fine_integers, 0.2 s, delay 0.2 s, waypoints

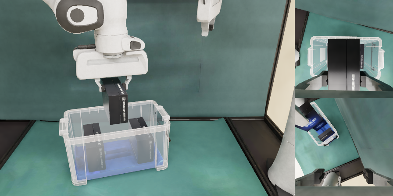R 237 -234 411, 0 -1 -100, 92 -39 1, 78. L 121 55 268, -2 1 -100, 26 -96 -1, 53. Camera -594 -30 563, 91 -2 -42, -2 -100 0
23678,-23376,41071,26080,17322,-30,7799,12145,5468,26791,-31025,-4140,229,5338

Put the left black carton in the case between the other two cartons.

23618,-23352,41097,26091,17305,-29,7799,13345,5445,25791,-31164,-3876,-13,5079
